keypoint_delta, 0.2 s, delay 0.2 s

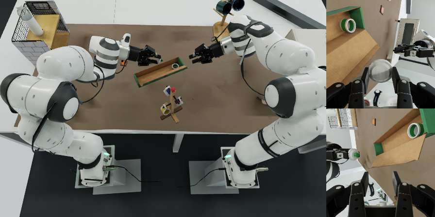R 161 886 685, -87 48 -7, 49 87 -3, 43. L -31 880 678, 90 42 6, 41 -90 12, 40. Camera 1079, 0 92 40, 100 0 0

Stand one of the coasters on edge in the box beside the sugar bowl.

R547508542518553508553543499 L519492540451596496475517501
